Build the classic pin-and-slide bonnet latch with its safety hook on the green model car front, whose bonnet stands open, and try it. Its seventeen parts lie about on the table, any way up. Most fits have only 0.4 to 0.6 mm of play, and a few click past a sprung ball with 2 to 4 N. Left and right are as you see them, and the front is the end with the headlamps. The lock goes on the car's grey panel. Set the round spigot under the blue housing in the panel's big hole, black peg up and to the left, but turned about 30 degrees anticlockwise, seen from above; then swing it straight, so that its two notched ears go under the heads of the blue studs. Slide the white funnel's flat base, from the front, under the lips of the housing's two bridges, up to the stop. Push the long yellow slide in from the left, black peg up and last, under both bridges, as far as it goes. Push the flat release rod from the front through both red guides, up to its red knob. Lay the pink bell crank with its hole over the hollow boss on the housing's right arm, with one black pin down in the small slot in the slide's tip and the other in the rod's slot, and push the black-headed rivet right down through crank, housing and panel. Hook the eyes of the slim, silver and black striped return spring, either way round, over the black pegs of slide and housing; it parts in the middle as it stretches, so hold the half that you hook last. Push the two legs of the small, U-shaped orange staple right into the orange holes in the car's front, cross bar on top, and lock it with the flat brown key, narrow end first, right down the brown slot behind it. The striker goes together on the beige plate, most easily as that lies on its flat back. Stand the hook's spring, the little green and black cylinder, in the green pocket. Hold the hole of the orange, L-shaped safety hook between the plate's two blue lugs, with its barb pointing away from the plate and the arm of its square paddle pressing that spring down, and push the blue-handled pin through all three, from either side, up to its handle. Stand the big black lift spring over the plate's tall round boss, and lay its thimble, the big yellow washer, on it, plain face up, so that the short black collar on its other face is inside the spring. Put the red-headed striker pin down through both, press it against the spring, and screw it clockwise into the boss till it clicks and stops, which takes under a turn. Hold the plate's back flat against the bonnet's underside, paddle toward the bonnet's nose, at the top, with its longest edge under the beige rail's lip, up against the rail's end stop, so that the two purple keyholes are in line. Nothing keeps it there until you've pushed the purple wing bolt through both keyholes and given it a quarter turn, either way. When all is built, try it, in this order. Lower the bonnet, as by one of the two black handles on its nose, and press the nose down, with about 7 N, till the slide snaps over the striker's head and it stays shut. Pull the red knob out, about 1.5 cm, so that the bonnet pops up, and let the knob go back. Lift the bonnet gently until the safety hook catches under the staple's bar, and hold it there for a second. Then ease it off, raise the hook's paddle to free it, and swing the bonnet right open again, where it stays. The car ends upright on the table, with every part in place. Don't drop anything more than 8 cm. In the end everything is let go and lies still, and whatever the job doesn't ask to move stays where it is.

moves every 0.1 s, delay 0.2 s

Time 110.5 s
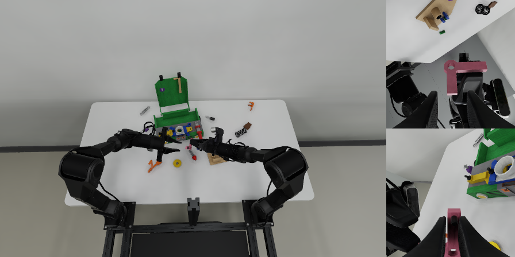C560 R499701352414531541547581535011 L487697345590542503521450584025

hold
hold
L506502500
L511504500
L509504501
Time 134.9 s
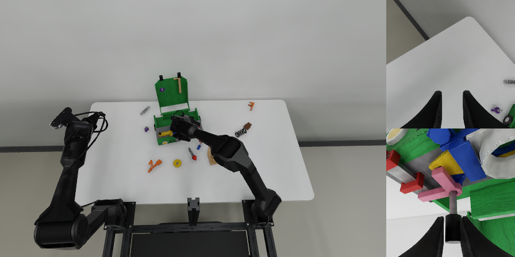C560 R497719392520578559405500532014 L397667352461576552560478577017

R500496500
hold
hold
hold
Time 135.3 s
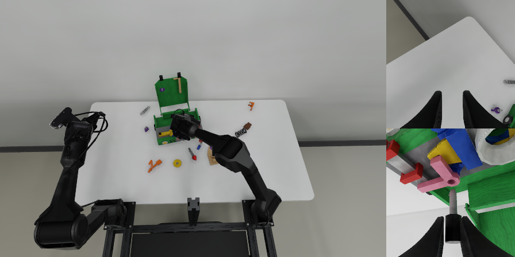C560 R497717392519578560405499532014 L397667352461576552560478577017

hold
R500502500
R500503500499501500490
R500504500
R500505500498501501490
R500506500
R500506500
R501507501
R501506501
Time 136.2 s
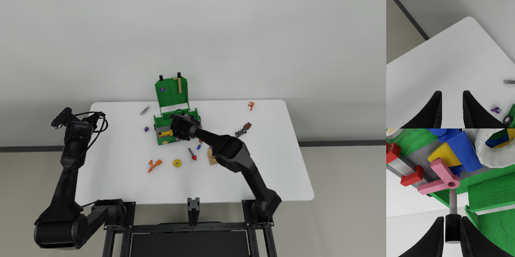C560 R497717392519578559405499532014 L397667352461576552560478577017

R502506501
R502506501
R502506501
R502506501
R502506501
R501506501
R501505500
R500503500
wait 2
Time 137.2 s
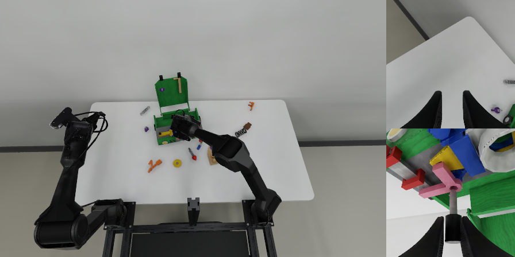C560 R498718392519579559405499532014 L397667352461576552560478577017

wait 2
R500501500
R500502500
R500502500
R500502500499500500490
R500502500
R500504500
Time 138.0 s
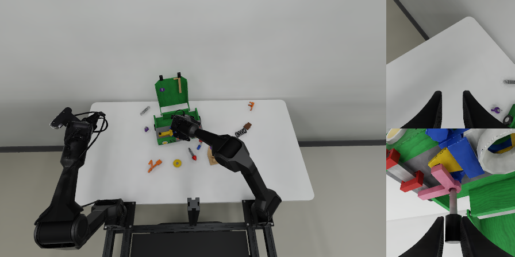C560 R497719392519579558405499533014 L397667352461576552560478577017

R498505500
R498506501
R498507500
R499509500
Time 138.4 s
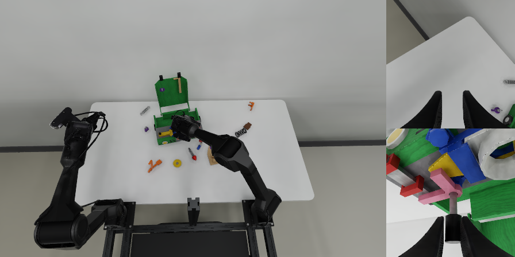C560 R497721392519579558406499533014 L397667352461576552560478577017

R499510500
R499507500
R499504500
R500502500
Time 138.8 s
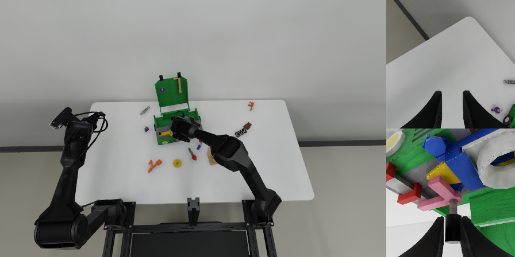C560 R497723392519580557406498533014 L397667352461576552560478577017

hold
hold
hold
hold
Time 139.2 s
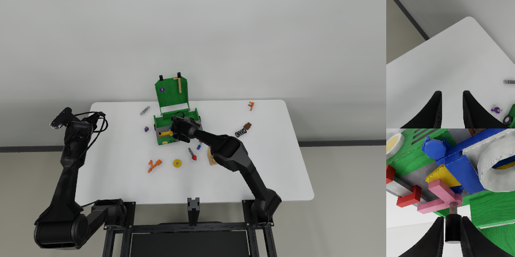C560 R497723392519580557406498533014 L397667352461576552560478577017

hold
hold
R500503500
R499506500
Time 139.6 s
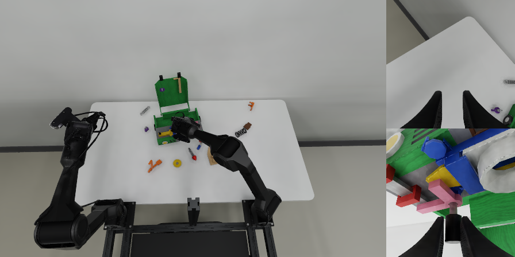C560 R497724392519579558406499533014 L397667352461576552560478577017

R500508500
R500509500
R499510500
R499511500
R500507501
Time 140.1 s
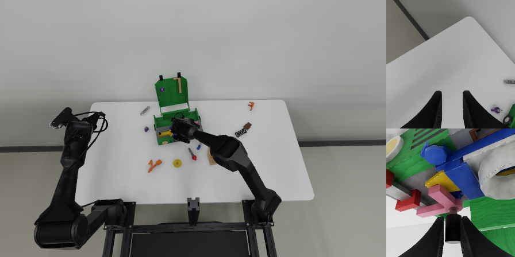C560 R497725392519579558406499533014 L397667352461576552560478577017

R500503501
R500503500
R500503500
R500503501
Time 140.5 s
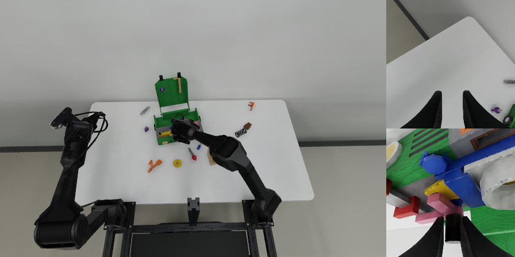C560 R497727392519579558405499533014 L397667352461576552560478577017

R500503501
R500503500
R500503500
R500502501
R500502501
R500502501
R500502500
R500502500
R499500500
R499497499
R499497499500500500514
R500498499500500500508
R500498499500500500505
R501495499
R501495499
R501494499
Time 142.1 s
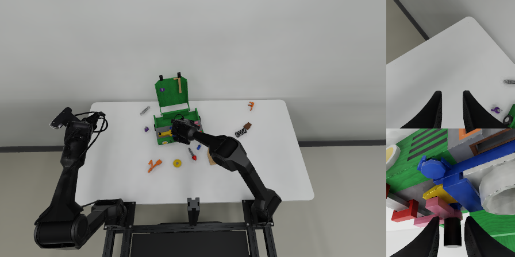C560 R497728392519579558405499532022 L397667352461576552560478577017

R500491497 L507512515498510501500
R498487494 L513524531495520503500
R496482490 L520536544493530504500
R495476486 L523542549492534504500
R502466478501505502500 L524544551492535505504
R511459472502508504500 L524543551492535505500
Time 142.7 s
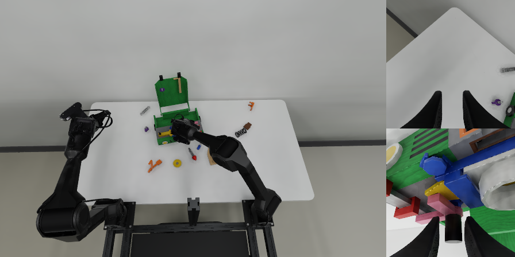C560 R497726391519579558405499532022 L401674362471579555576485563017

R533457471505516509500 L524542551493535505505
R550458473507521513500 L524538552494536504500
R561460476509525515500 L524537552494536504505
R565460480511526516500 L523537552494536504500
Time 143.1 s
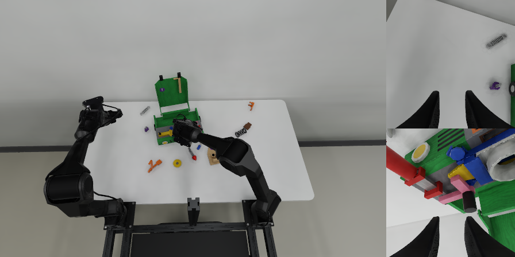C560 R502715382521579558410493542022 L409690378489584553596494529022

R565460482511526516500 L523538551494535504505
R564461481511525516500 L523538550493535504500
R564462481511525516500 L524539547492535504505
R565462480511525516500 L525539545492535504500
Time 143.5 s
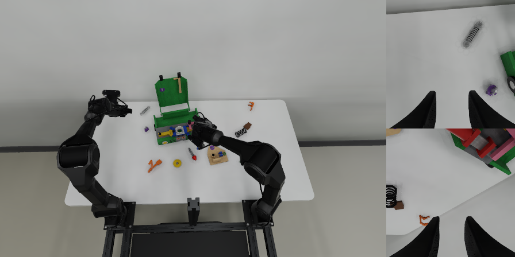C560 R524703374526577558429475565022 L416704396506588546599499488028

R565462480511525515500 L525541541492533504500
R566463479510526515500 L526542538492530503500
R566464477510526515500 L521542526494521502500
R567466476509527516500 L517542515496513501500
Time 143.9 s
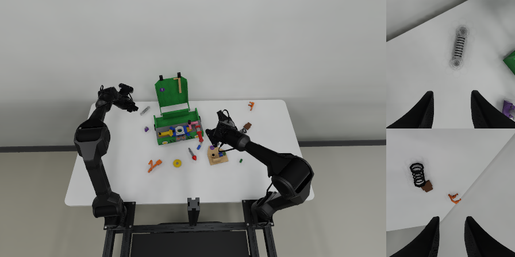C560 R546691368529575559455456578022 L422719413517593534588501453032

R567467475508526516500 L512526506498506500500
R567467474508526516500 L509510502
R566467474508526515500 L506498502
R565467473508525514500 L505493503
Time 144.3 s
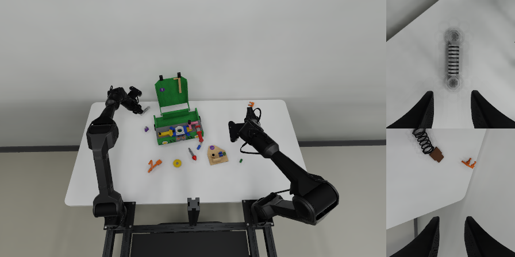C560 R568680362533574558489442581022 L426733417520595525580499440032

R557469477507522513500 L505494503
R549469481508518512500 L505494502
R528478488505510508500 L504495501
R511486495504504504500 L503496501
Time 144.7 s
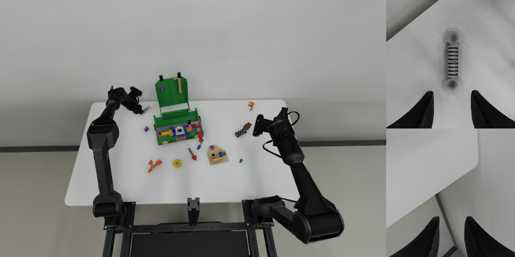C560 R591671353538576553523437574022 L426733417520595526580499440032

R500490500503500502500 L501496500
R499491500 L500498500
R499491500
R499491501
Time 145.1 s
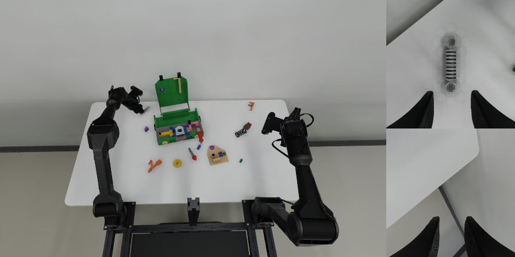C560 R596669351538577552530437572022 L427732418521594526580499440032

R500493501
R500496500
R500498500
hold
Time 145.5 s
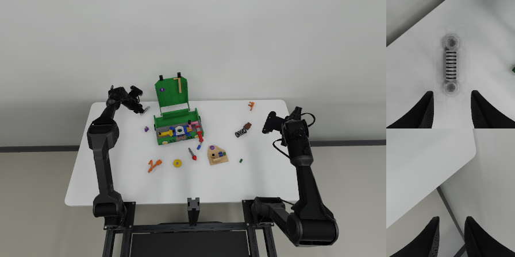C560 R596667352537576553530436570022 L427732418521594527580499440032

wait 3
L502508502
L504515506500501500500
L506520508
L507522508500502500500
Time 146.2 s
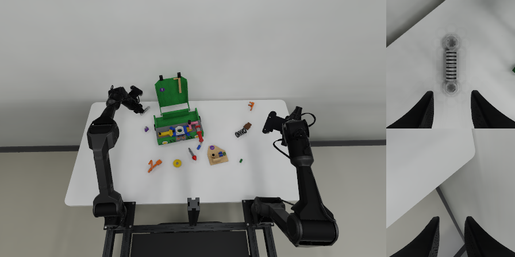C560 R596667352537576554530436570022 L427732418521594527580500440032

L506520507
L505516506
L504513505
L503510504
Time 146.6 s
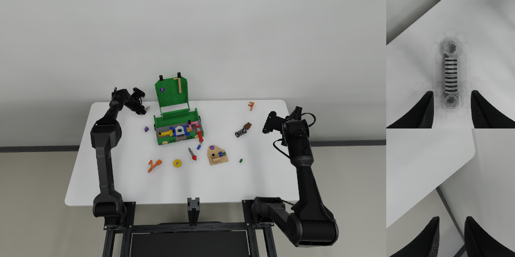C560 R596667352537576554530436570022 L429738420521594526579499438032

L503510504
L503510504
L503511504
L503509503
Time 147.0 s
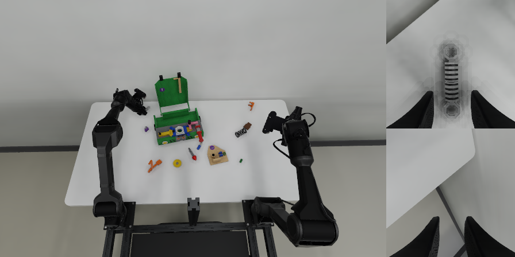C560 R596667352537576554530436570022 L429741421521594526579500438032

L502506502
L502504502
L502503502
L501503501500500499467
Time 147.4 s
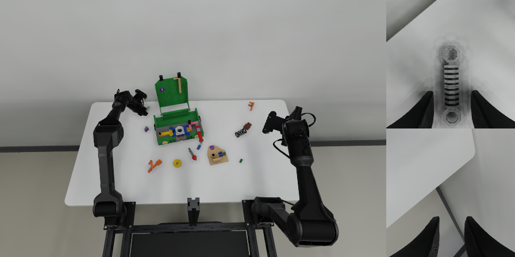C560 R596667352537576554530436570022 L430743421521594526579500438032

L501503500499500499467
L501502500499500500483
L500501500499500500488
L500501498499500500488
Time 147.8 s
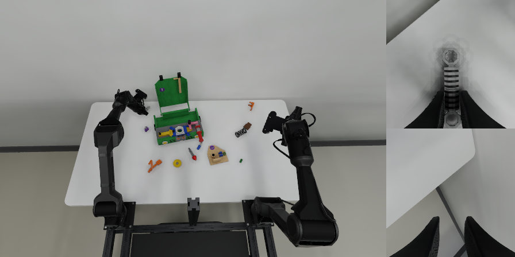C560 R596667352537576554530436570022 L430743422522594527579500438012

L500502497499500500488
L500501498
L500501498
L499501498
L500501498
L500501498
L500501498
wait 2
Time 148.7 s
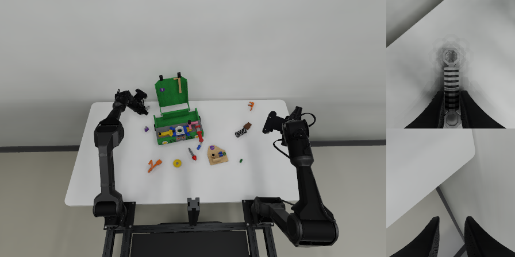C560 R596667352537576554530436570022 L430743423522594527579500438012

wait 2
L500496500
L500491500
L500483500
L499476501
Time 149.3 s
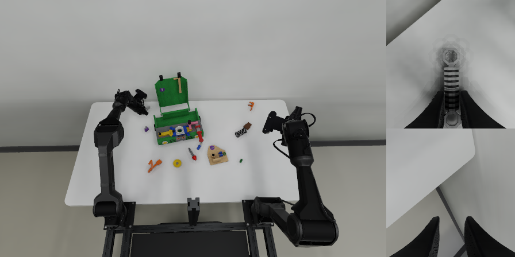C560 R596667352537576554530436570022 L430743422522594527579499438012

L504464496501503501490
L508454491502506502490
L518456474502513503490
L527465459501520505490
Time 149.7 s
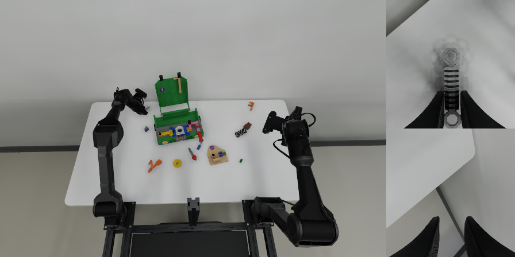C560 R596667352537576554530436570022 L431738419523595523577497437012

L534473451500524505490
L537476452501525505490
L540476456502524505490
L541475458502523505490
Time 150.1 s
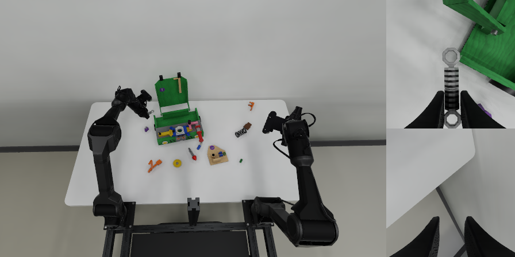C560 R596667352537576554530436570022 L440728404524596514563496422012

L544475461502523505490
L547475462501523505490
L543483465501520504490
L539492468500518504490
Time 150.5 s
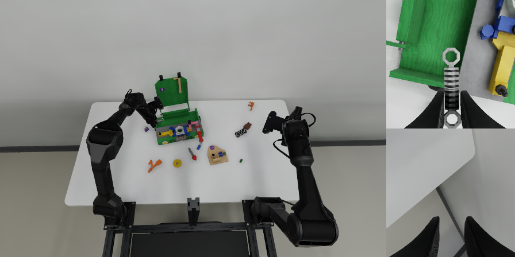C560 R596667352537576554530436570022 L455721388522597508540498409012

L523505481501512502490
L510514493502506501490
L502510501503503500490
L501504507503501500490
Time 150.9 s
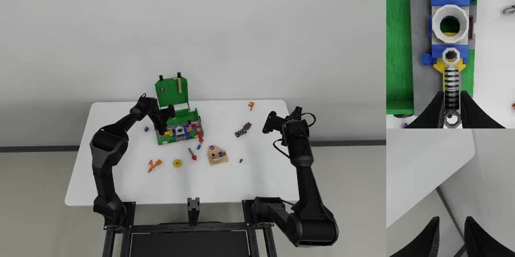C560 R596667352537576554530436570022 L467720377519598501523497403012

L500500508
L499499507
L500498508503500500490
L500497508503500500490
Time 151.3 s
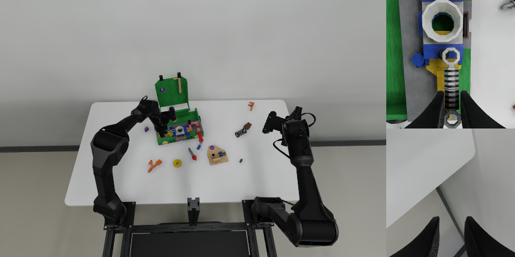C560 R596667352537576554530436570022 L467722376519598501521497402012

L500497507503500500490
L500498506
L500499504
L500500502
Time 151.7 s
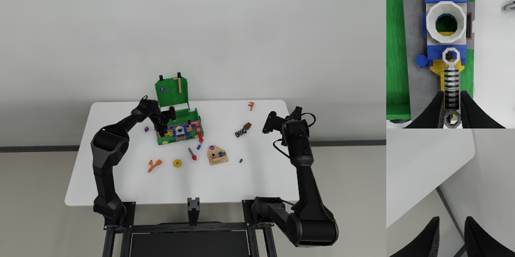C560 R596667352537576554530436570022 L467722377519598502521498402012

hold
hold
hold
hold
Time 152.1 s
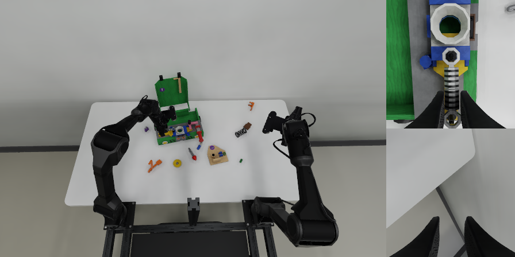C560 R596667352537576554530436570022 L467722378519598504521499402012

L499501499
L499502499
L499502499
L499503499
L498504498500501501490
L498505498
L498504498
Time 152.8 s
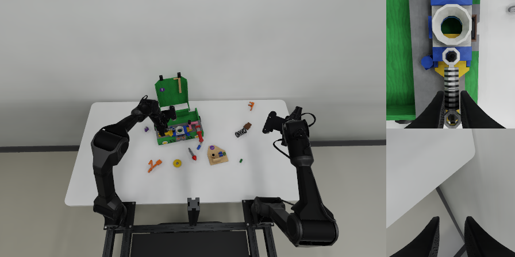C560 R596667352537576554530436570022 L467722379519598504521500402012

L499503497
L499503497
L499502497
L499502497
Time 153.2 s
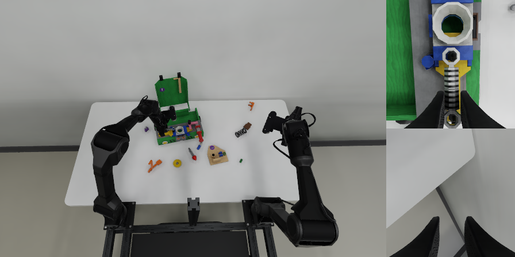C560 R596667352537576554530436570022 L467723379519598505521501402012

L499502498
hold
hold
hold
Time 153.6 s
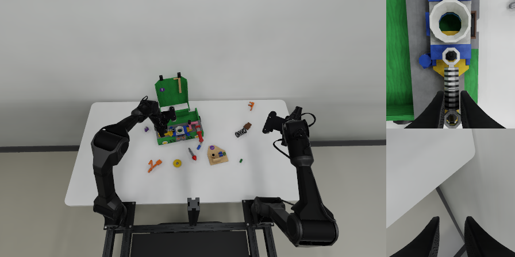C560 R596667352537576554530436570022 L466723378518598504521500402012

hold
L500502500
L500502500
L500503500
L501505500
L501507500
L500509500
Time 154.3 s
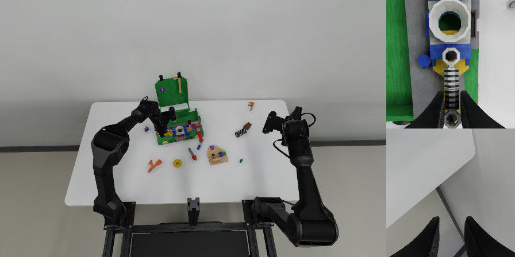C560 R596667352537576554530436570022 L466724378518598504520500402012

L498509499
L498506499
L499503500
hold
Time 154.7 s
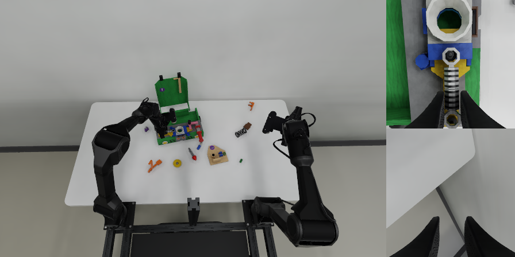C560 R596667352537576554530436570022 L466726378518598504520500402012

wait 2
L498501499
L496500498
L494499498499499501490
L493498497
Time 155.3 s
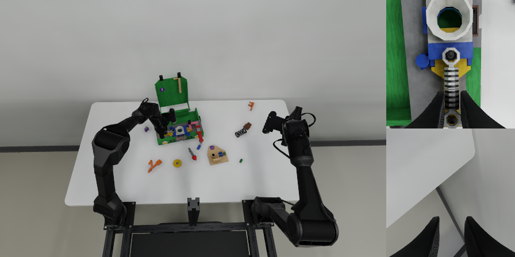C560 R596667352537576554530436570022 L466726378518598504520501402012

L492498497499500502490
L491497496
L490497497499500503490
L489496497499500503490
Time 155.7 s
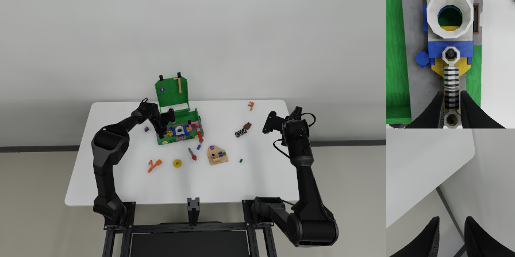C560 R596667352537576554530436570022 L465726378518598504520501402012

L490497497
L492497497
L493497497
L493497497
